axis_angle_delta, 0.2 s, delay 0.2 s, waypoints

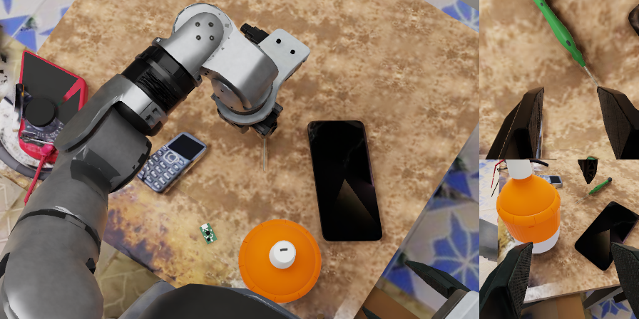R 203 -80 143, 15 89 -43, 98 -18 -2, 60. L 302 157 54, 11 -1 -99, -6 -100 1, 41. Camera 83 22 754, 23 16 -96, 58 -81 0

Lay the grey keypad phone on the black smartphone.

right position: 0.0 -0.1 0.0; rotation: -0.85 -0.49 0.16 0.5; gripper: 6.0
left position: -1.9 1.6 1.2; rotation: -0.13 -0.75 -0.65 10.5; gripper: 6.2
